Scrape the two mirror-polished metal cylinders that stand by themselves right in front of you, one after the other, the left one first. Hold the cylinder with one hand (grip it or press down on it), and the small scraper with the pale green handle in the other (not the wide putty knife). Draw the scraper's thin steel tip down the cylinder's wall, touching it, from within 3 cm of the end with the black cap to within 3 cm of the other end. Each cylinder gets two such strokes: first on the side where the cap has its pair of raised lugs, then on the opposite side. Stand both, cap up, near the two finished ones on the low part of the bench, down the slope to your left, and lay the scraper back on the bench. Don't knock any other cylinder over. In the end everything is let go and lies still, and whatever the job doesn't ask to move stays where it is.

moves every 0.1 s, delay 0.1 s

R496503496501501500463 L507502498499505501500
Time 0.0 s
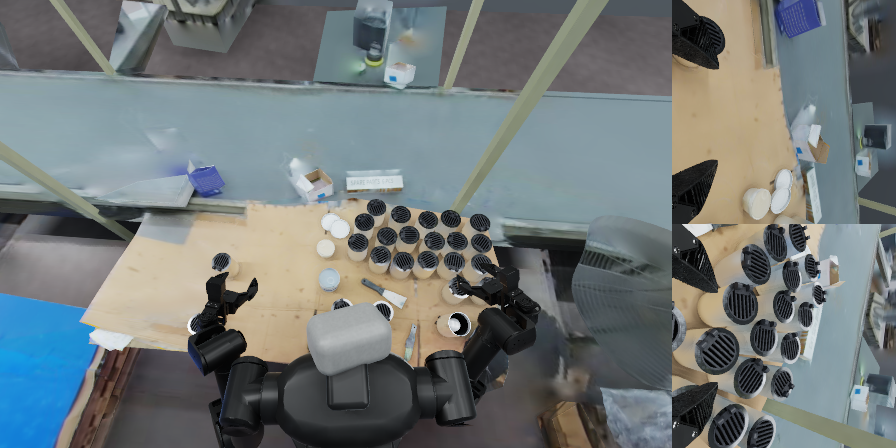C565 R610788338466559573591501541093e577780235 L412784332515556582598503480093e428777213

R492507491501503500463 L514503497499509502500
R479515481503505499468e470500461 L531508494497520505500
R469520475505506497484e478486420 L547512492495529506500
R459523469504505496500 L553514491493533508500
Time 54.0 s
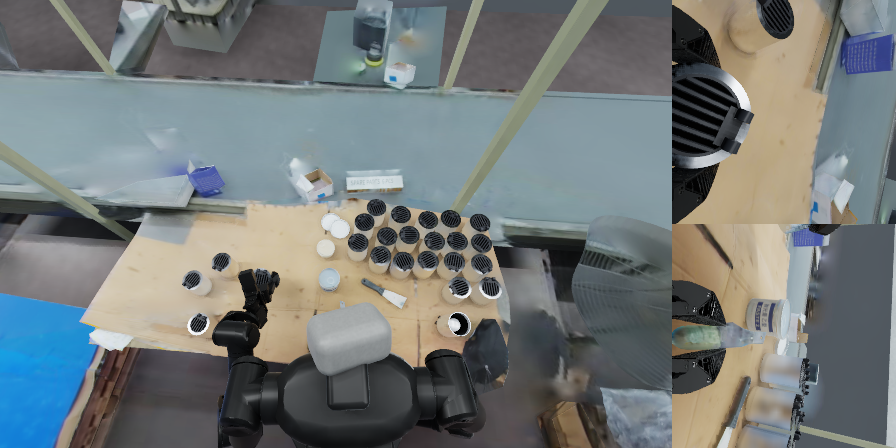C565 R506827294491515598599490511024e584775221 L418817341486567573597493524081e428778215

R566506472491510504490 L445513495494496501490
R567505475491510504490 L447512495494496501490
R566503476492510504490e530470478 L445511495494496501490
R565504476491510504490e526468477 L446515494493496500490
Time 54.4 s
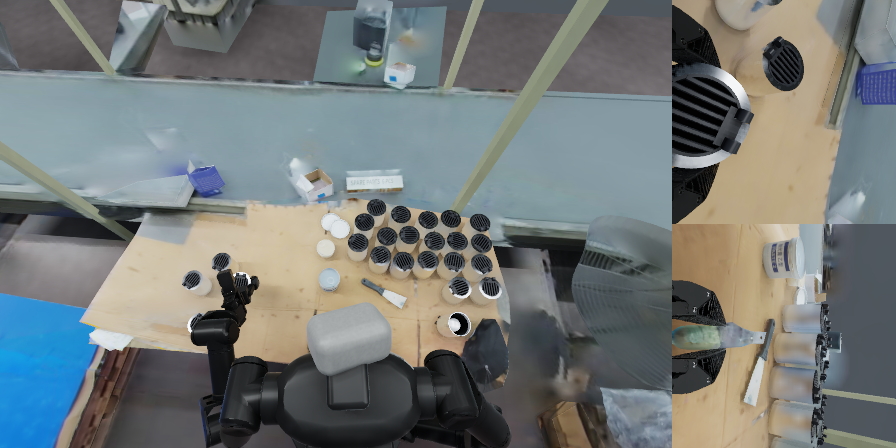C565 R533828285504526596600497497024e598765211 L397823337482573566596497529081e419775217

R566506475490510504490 L446517494493496500490
R556508480492508503490 L455525495494496500490
R544511484493506502490 L463533496495496500490
R523511490496503501490e503491491 L481529498497498499490
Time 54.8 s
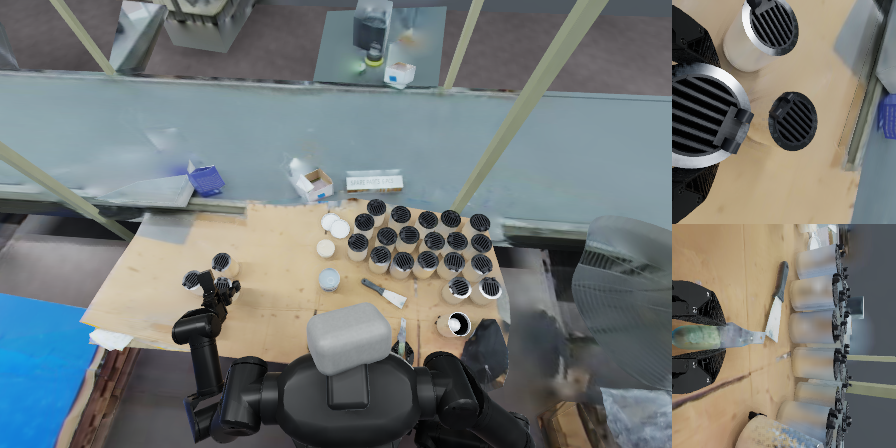C565 R558831279515538591599501483024e608755207 L378832333479579557594500535081e411773221

R509509494e495496489 L494521500
R502505496 L500509503
R501503497 L501503502
R499501498 L501499502
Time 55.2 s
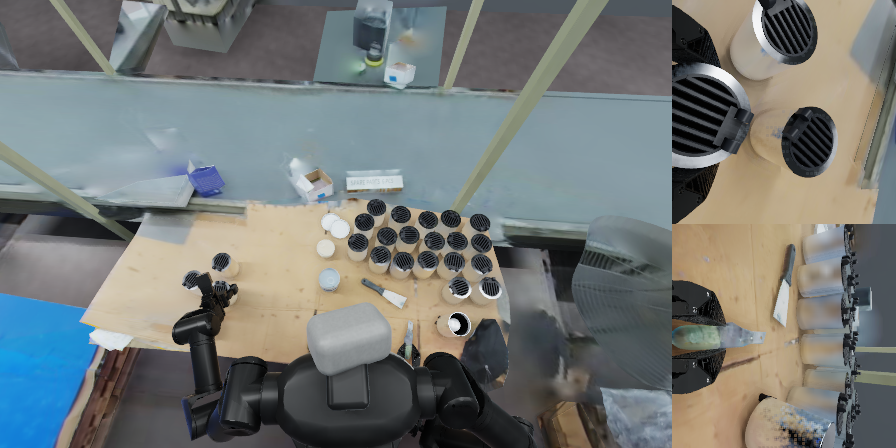C565 R562834277517540590598501481024e608753205 L375840332479581555593500536081e409772222

R498501498 L500498502
R498501499 L500498502
R498501499 L500498502
R498501498 L500498502
R499501498 L500498502
R499501499 L500499502
R499501499
R499501499
R499501498
R499501498
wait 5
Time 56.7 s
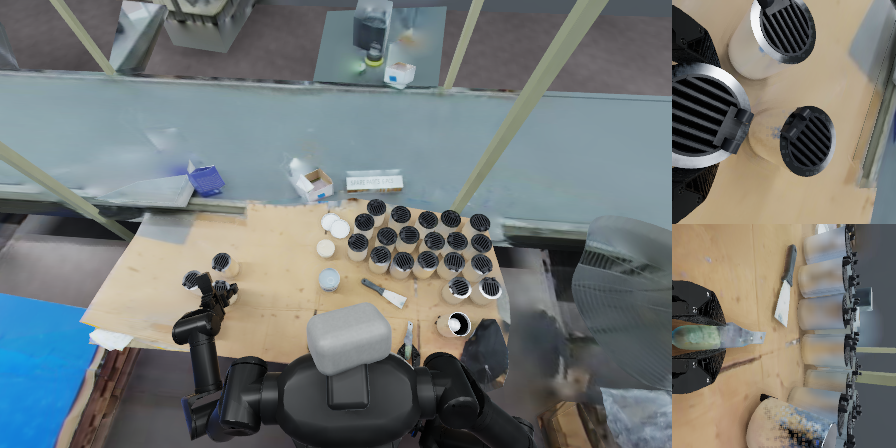C565 R562834277516540590598501481024e608753205 L375840333479580556593500536081e409772222

hold
R499501500 L500502500
R499503500 L500503500
R499503500 L501504500
R500503501 L501504500
R500503501 L500505499
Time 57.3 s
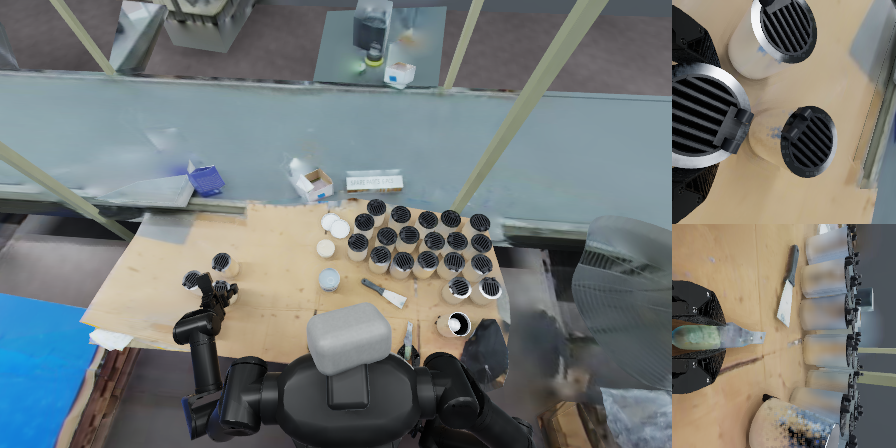C565 R562835276516540590598501482024e607753204 L374841333479580556593500536081e409772222

R500502501 L500504499
L500504499
L501505499
L501504499
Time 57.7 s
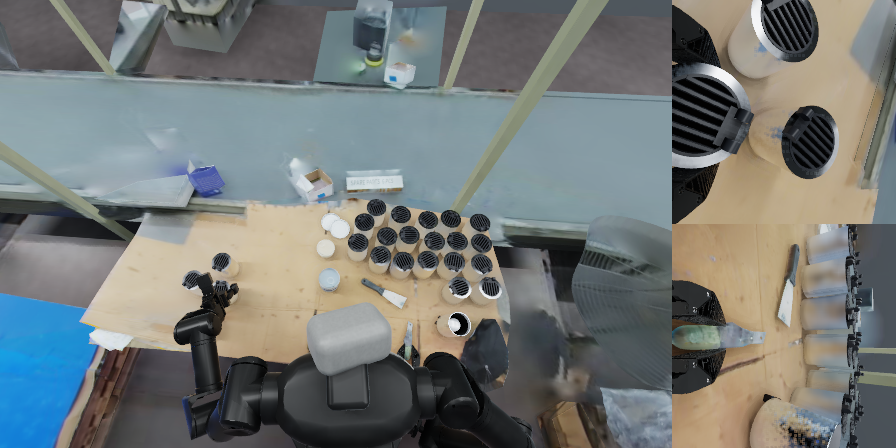C565 R562836276516540590598501482024e607753204 L374842333479580556593500536081e409772222

L501506497
L501508497
L501510496
L500500500500500500490
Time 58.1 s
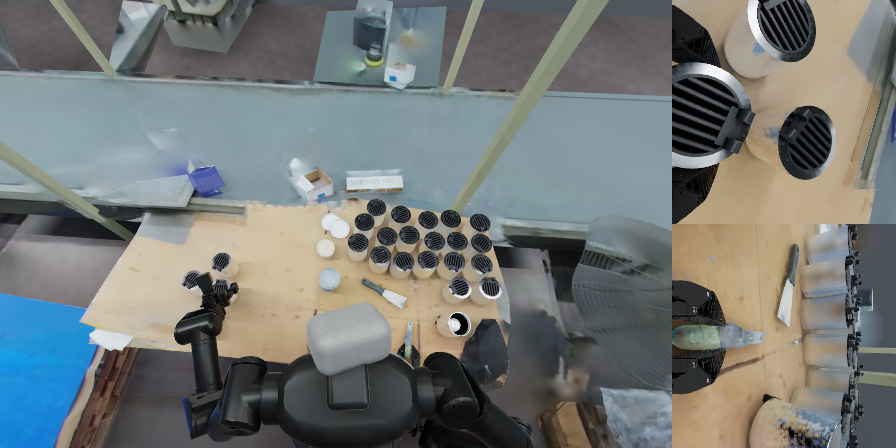C565 R562836277516540590598501482024e607754204 L374842334479579557593499536081e409772222

L500500500
hold
hold
hold
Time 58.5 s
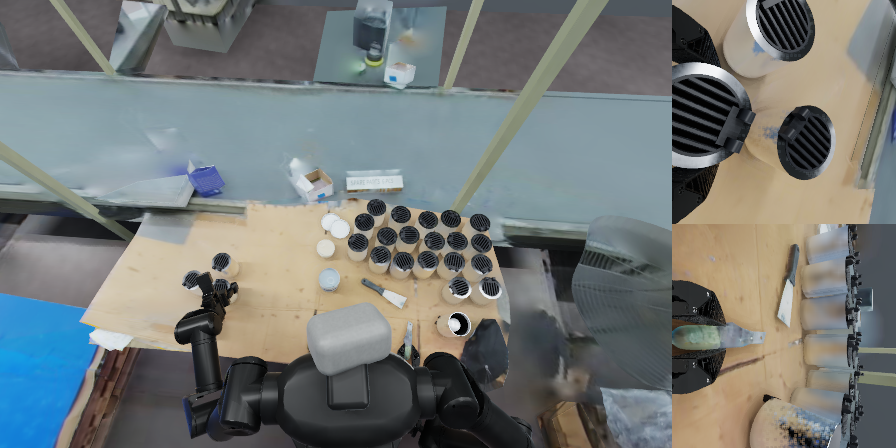C565 R562836277516540590598501482024e607754204 L374842335479579557593499536080e409772223

R500500500500500500532 L500502499500500500514
R500500500500500500532 L500502499500500500513
R500500500500500500529 L501501498500500500512
R500500500500500500513 L501501498499500500507
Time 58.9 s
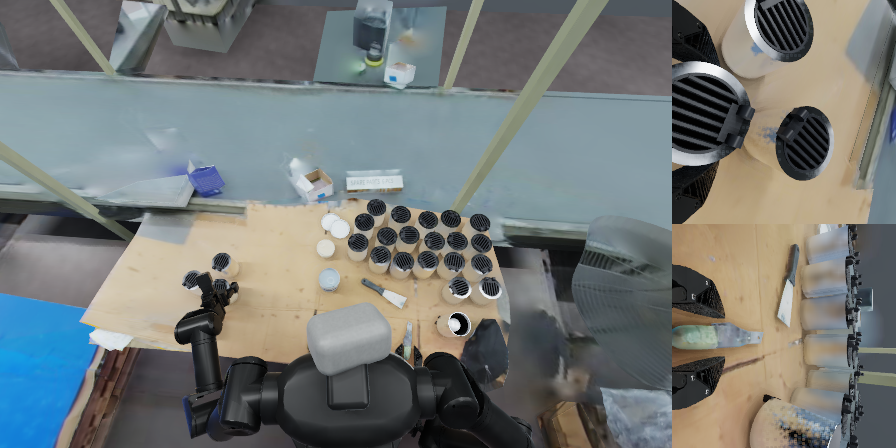C565 R562836277516540590598501482047e607753204 L374842335478579558593500536088e409772222

R500493500 L502496494
R500487499 L504490490
R500476494 L506476480
R500467490 L509465471
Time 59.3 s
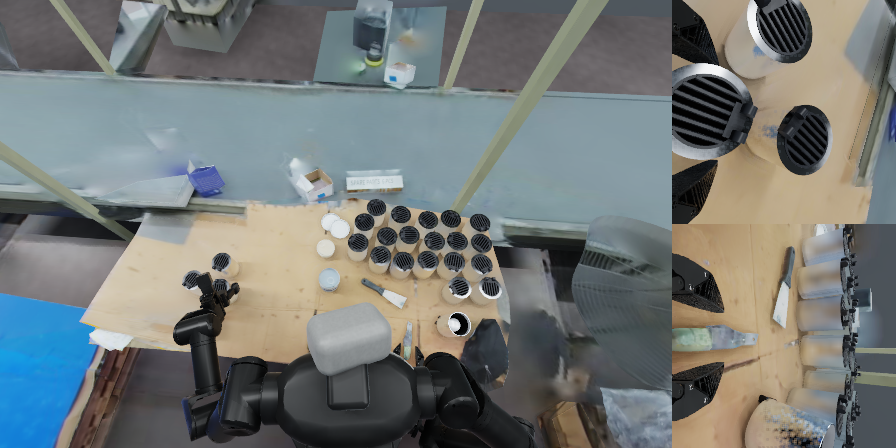C565 R562832276516540590598502482055e609751204 L375838332479579557594500535093e410772220

R499468489e510477487 L507462471
R499472490e505478485 L506466473
R501481492 L504477480
R502488495 L502486487
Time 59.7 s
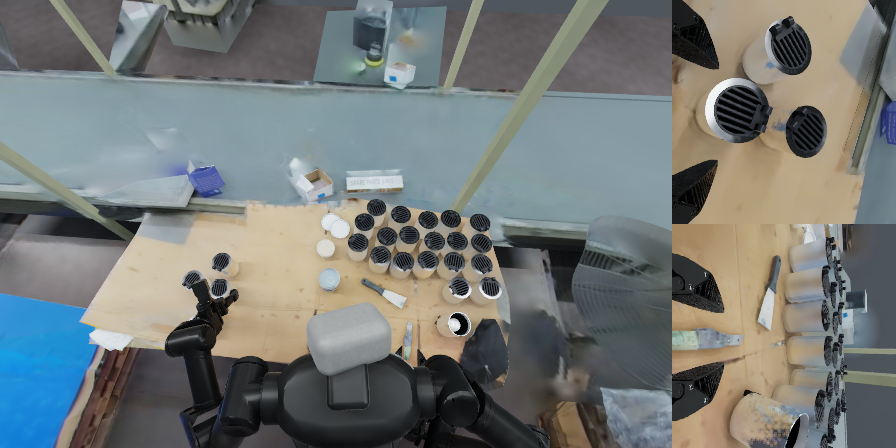C565 R561820273516540590598502482055e612744201 L379825322479579557594500535093e412771213

R502495498 L500494493
R501498499 L500499496e497496495
L500502498e496496496
L499503497
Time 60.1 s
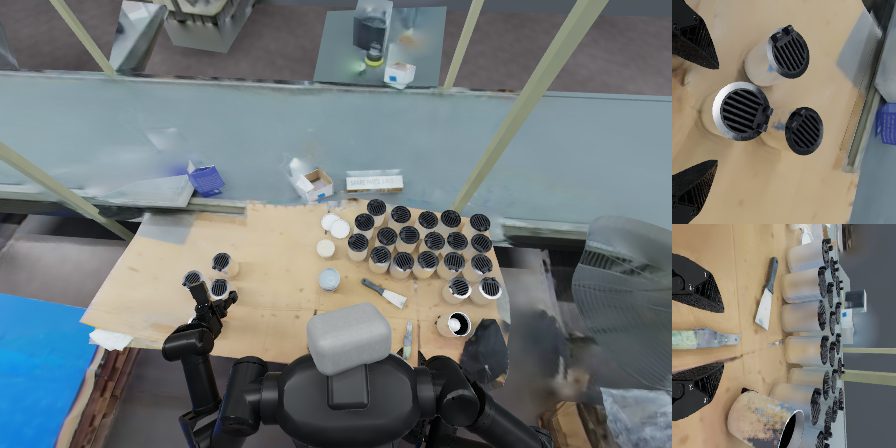C565 R561818272516540590598502482055e613742200 L379822321478579558593500536093e413771211

L501503497
L501502498
L501502498
L501502498
L501502498
L501502498
L501502498
L501502498
hold
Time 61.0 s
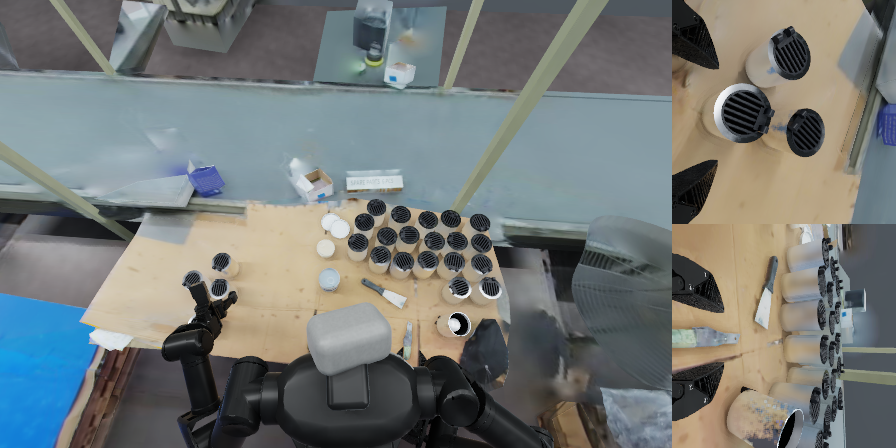C565 R561818272516540590598501482055e613742200 L379822320478579557593500536093e412770210

hold
hold
hold
hold
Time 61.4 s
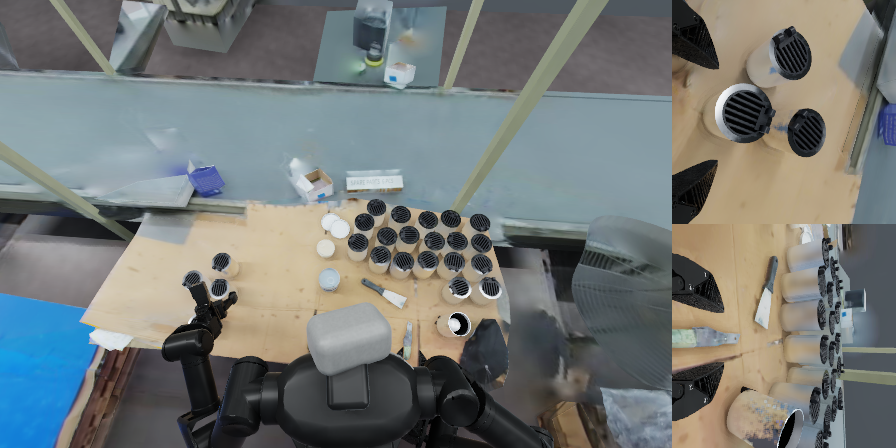C565 R561818272516540590598501482055e613742200 L379822320478579557593500536093e412770210

hold
hold
hold
hold
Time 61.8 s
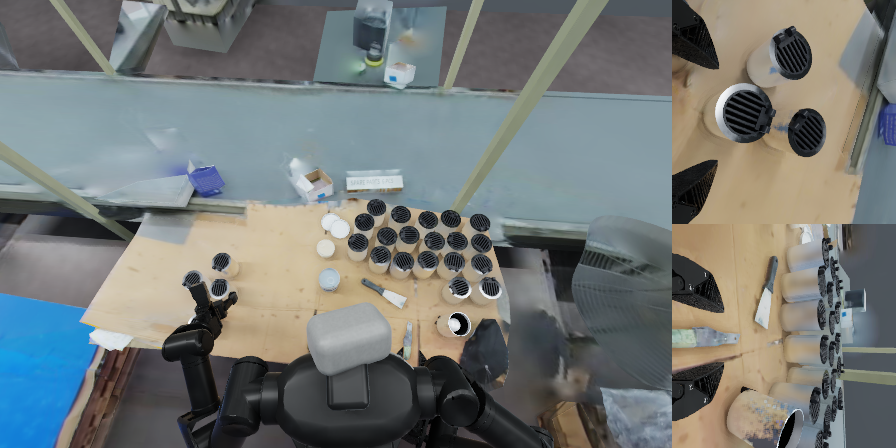C565 R561818272516540590598501482055e613742200 L379822320478579557593500536093e412770210

hold
hold
hold
hold
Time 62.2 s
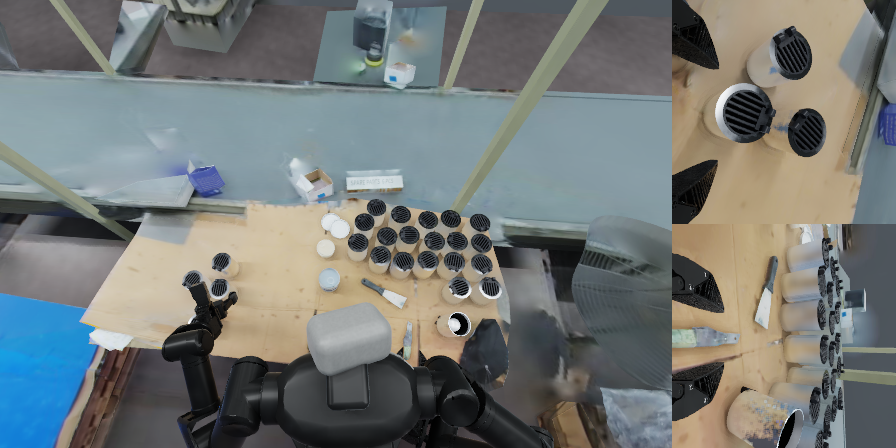C565 R561818272516540590598501482055e613742200 L379822320478579557593500536093e412770210

done
